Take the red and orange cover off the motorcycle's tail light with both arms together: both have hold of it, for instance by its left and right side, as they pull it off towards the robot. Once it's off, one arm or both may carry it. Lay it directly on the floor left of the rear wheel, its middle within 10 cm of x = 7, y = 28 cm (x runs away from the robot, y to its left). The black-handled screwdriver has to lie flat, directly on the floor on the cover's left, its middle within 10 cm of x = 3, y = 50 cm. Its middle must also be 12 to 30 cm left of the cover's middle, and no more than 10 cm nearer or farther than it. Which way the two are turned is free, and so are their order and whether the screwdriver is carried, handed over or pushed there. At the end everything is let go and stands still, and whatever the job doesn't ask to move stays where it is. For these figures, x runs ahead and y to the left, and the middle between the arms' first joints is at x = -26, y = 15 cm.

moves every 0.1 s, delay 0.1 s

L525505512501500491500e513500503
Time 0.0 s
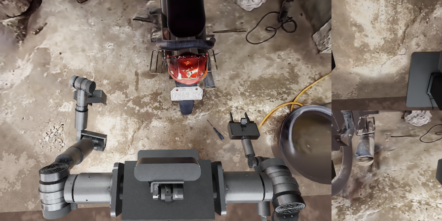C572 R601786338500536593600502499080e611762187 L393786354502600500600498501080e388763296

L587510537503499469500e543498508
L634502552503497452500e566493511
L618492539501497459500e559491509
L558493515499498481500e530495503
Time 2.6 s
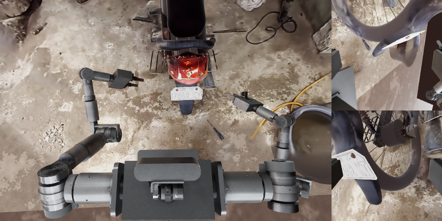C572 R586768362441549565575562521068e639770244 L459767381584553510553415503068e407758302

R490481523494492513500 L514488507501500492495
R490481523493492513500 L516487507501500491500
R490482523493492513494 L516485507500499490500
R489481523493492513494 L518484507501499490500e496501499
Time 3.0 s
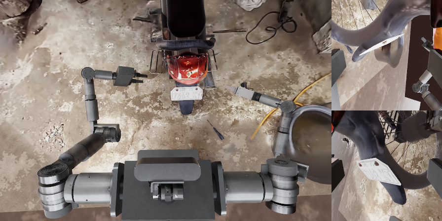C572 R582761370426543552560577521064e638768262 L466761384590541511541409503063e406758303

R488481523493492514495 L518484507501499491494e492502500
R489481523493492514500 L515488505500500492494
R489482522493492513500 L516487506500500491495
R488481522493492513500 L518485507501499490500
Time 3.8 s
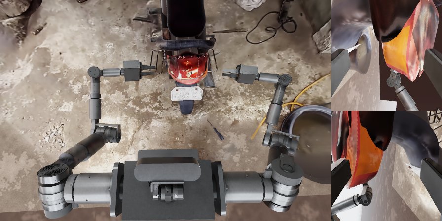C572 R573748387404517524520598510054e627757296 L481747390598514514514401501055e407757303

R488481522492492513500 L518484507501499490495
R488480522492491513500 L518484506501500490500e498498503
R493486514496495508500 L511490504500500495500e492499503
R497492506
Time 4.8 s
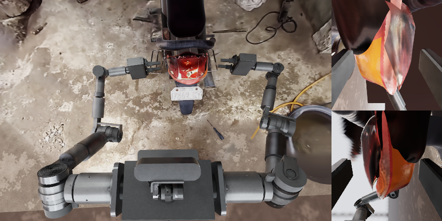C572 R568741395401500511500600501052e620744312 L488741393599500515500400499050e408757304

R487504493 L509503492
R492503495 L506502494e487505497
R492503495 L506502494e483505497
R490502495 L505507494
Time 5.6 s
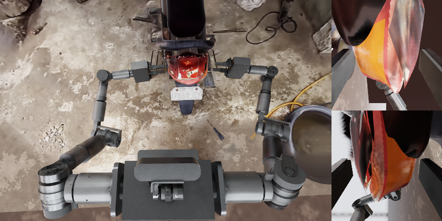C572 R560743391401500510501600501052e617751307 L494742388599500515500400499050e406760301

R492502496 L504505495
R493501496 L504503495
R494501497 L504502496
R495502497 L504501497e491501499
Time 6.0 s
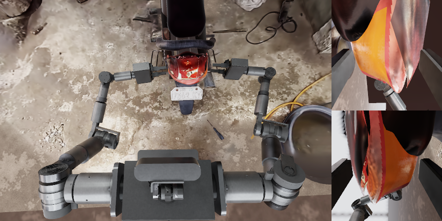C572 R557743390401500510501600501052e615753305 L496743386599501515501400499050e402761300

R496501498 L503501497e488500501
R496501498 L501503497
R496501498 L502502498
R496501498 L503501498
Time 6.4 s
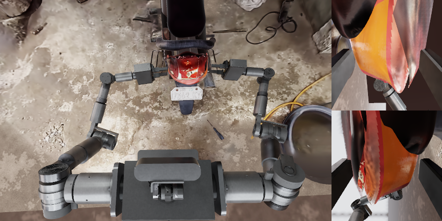C572 R556744389401500510501600501052e615754305 L497743385599500514500400499050e400761300

R497501498 L502501498
R497501498 L502501498e490500500
R497501498 L502501498e489500501
R497500499 L501503498
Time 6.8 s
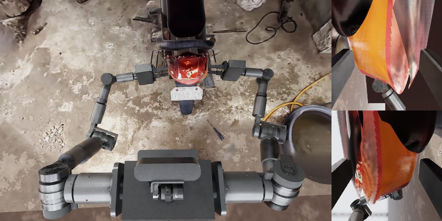C572 R555744388401500510501600501052e614755304 L498743385599500515500400499050e399762300

R498500499 L501501498
R498501499 L501501498
R497501499 L502501498
R497500499 L502501499e493499501
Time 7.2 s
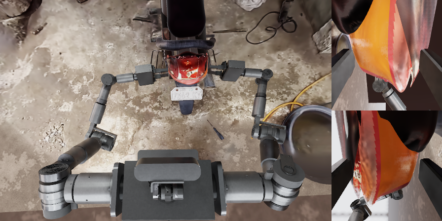C572 R554744388401500510500600501052e614755303 L499743384599500514500400499049e398762299

R498500499 L502500499e492499501
R498501498 L500502498
R497501498 L501501498
R497501499 L501501499
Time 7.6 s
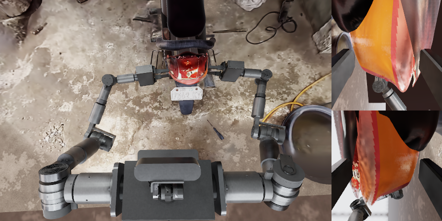C572 R553744387401500510500600501052e613756303 L499744383599500514500400499049e397762300

R498500499 L502500499
hold
hold
hold
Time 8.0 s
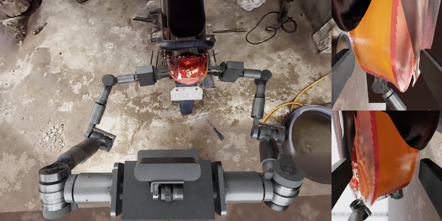C572 R552744387401500510500600501052e613756302 L500744383599500514501400499049e397762299

hold
R499500500 L501501500
R498499500 L501500501
R498499500 L501500501
R498499500 L502500501
R497499500 L503500501
R498500500 L502500501
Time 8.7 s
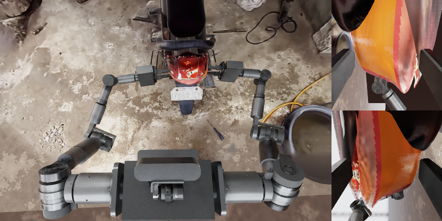C572 R551744387401500510500600501052e612756303 L500744383599500515500400500049e396762300

R499500500500500500467 L501500501500500500470e495498502
R500500500500500500467 L500500500500500500470e494498502
R500500500500500500486 L500501500500500500487
R500500500500500500494 L500501501500500500491
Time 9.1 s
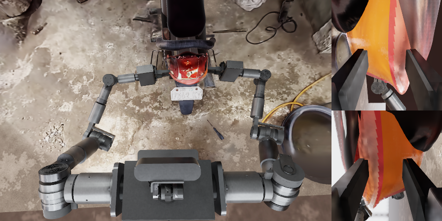C572 R551744387401500511500600501026e612757302 L501743383599500514500400499028e396761300

R499500500500500500494 L500501501500500500492
R499500500500500500494 L500501501500500500492
R500500500500500500504
hold
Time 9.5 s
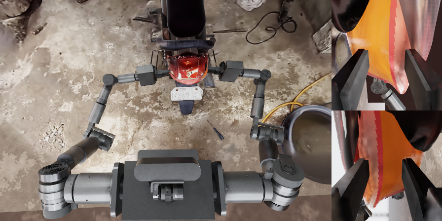C572 R551744387401500511500600501025e612757302 L500743383599500514500400499027e396761300

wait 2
L501500500
hold
R499500498501500500500 L500500499
R499501497502500500500 L501501497502500500490
R499501496 L501501496
R499501496502500500500 L501502496502500500494
R499501496 L501501497502500500495
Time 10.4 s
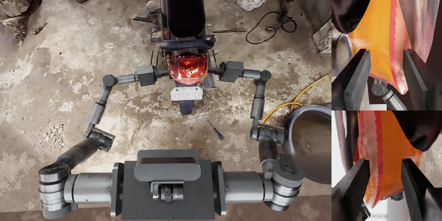C572 R551744386401499512500600503024e612757301 L500743383599500516500400497024e395762299

R499502497502499500500 L501502497502500500500e495500499
R499502497 L501502497502500500506e494500500
R499501497502500500500 L500503497
R499501497 L501502497502500500500
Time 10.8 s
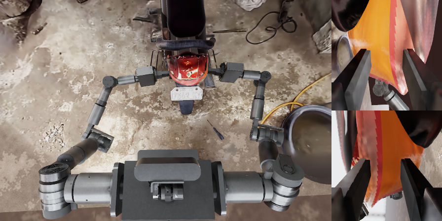C572 R552744385401499511499600506023e612758301 L500744382599499516500400494024e394762299

R499501498502500500500 L501501497
R499501498 L501501497502500500500
R499501497502500500500 L501501497
R499502497 L501501498502501500500
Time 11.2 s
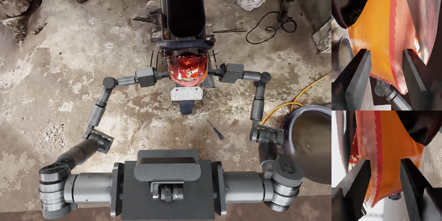C572 R552744384401499512500600508023e612759300 L500745381599499516500400491023e394763298

R499502497502499500500 L501501498
R499501497502499500500 L501501498502500500500
R499501498502500500500 L501501497
R498501498 L501501498
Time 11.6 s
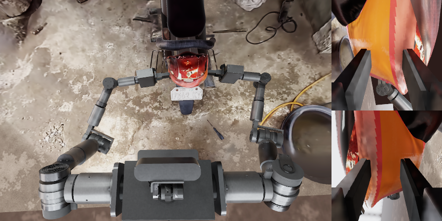C572 R552745384401498511499599511023e612759299 L500745380599499515500401489023e394763297

hold
hold
hold
hold
R499500499500500500526
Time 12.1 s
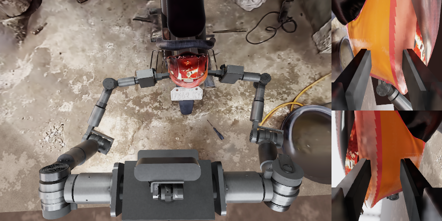C572 R552745384401498511500599511023e612760298 L500745380599499516500401489023e394764297

R499500499500500500526
R499500500500500500511
hold
hold
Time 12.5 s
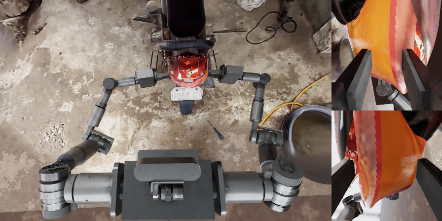C572 R551745383401498511500599512048e612760298 L500745380599499515500401489022e394764297

hold
R498499498496500494500
R496498496491500489500
R496496496491500487500
R496497497491500487500
R498497499495500492474
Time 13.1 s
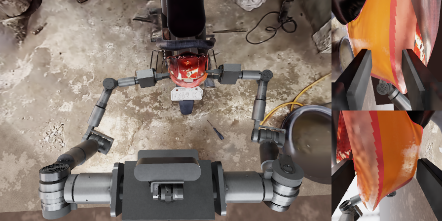C572 R548745381402517510517599496049e614759299 L500745380599499515500401489022e394764297

R500498500500500498474
R501500500501500500482
R501500500500500500483
R500500500500500500483
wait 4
R500499495497500500490 L501498494498500500500
R500497490494500500490 L501497490495500500500
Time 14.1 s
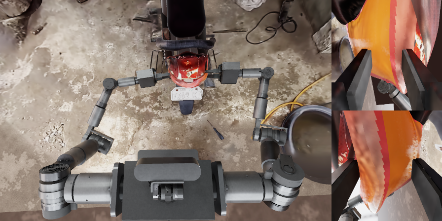C572 R548744381402519509519598495041e615758300 L500745380599499515500401489022e394764297

R500498487495500499490 L501499487495500500500
R500499486496500500490 L500499486496500500500
R500499486496500500490 L500499485497500500500
R500499486496500500490 L501500485497500500500
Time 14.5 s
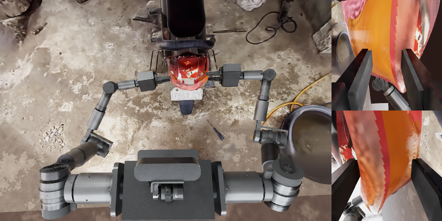C572 R549743375402521508519597488040e616760297 L501744373599500515500400497021e392766293

R500499488 L501500488
R500500487 L501500487
R500500486 L500501486
R500501485 L500502485
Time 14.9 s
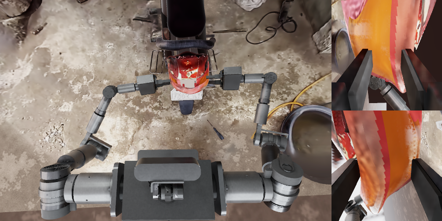C572 R549743370402521508520597486040e617762294 L501743368599500515500400498021e390768289

R500501485 L501501485
R500501486498500500490 L501501485
R500501487 L501501486
R500501488 L501501487499501500500
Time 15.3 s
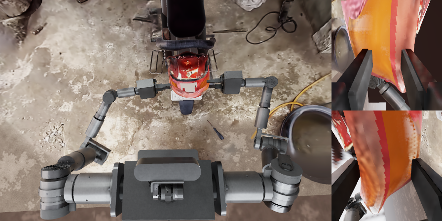C572 R549743365402521508520597485040e618764290 L501744363599500515500400499021e389770286

R500501492 L500501492
R500500492 L500500493e503504493
R499500492 L501500491e504505491
R500500492 L501500491
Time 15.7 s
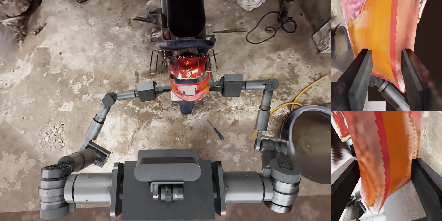C572 R549743361402521507520597485040e618766287 L501744359599500515500400499021e389772283

R500500492 L501501492
R500501492 L501501493
R500501493 L500501494
R499500494 L500500494
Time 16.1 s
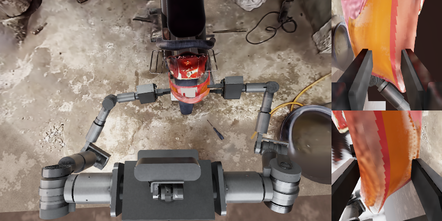C572 R550743358403521507520597485040e619767285 L501744356599500515500400499021e389773280

R499500495 L501500495
R500500495 L501500495
R500500495 L501501495
R499500496 L501501496
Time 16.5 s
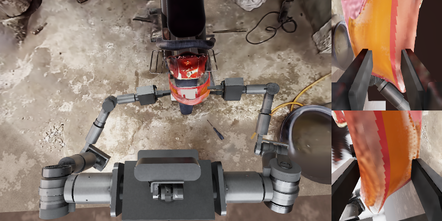C572 R550743356403521507520597485040e619768283 L501744354599500515500400499021e389774279

R499501497 L500500496
R499500497 L500500497
R500500497 L501501497
R500500497 L501500497
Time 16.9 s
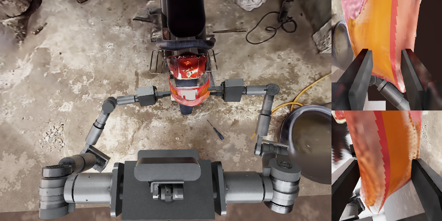C572 R550743355403521507520597485040e619768282 L501744353599500515500400499021e389774278

R499500497 L501500497
R499500497 L500500497
R500501497 L500501498
R500500497 L501501498
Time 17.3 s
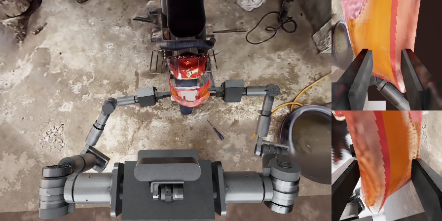C572 R550743354403521507520597485040e619769281 L501744352599500515500400499021e388775277

R499500497 L501500497
R499500497 L500500497
R499500497 L500500497
R499500498 L501501497
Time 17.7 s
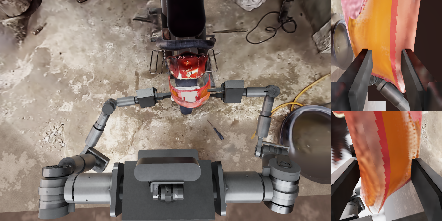C572 R550743353403521507520597485040e619769281 L501744351599500515500400499021e388775276

R500500498
hold
hold
hold
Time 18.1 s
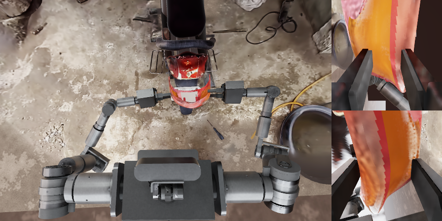C572 R550743352403521507520597485040e620769280 L502744350599500515500400499021e388775276

hold
L500500500500500500533
L500500500500500500533
L501500500500500500516
hold
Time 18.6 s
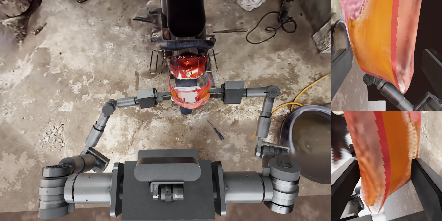C572 R550743352403521507520597485040e620769280 L502744350599500515500400499054e388775276

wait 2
L500499501499500507500
L500499503497500514500
L500496503498501516500
L500496503498501516500
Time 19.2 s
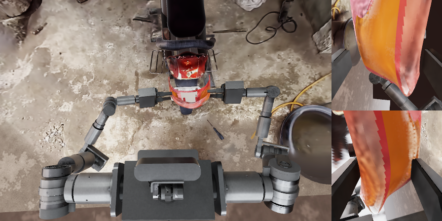C572 R549743352403521507520597485040e620769280 L502745350598513514513401504054e387772282

L501496504498501516500
L502496503499501515500
L501496502500501509500
L502497502499501507500
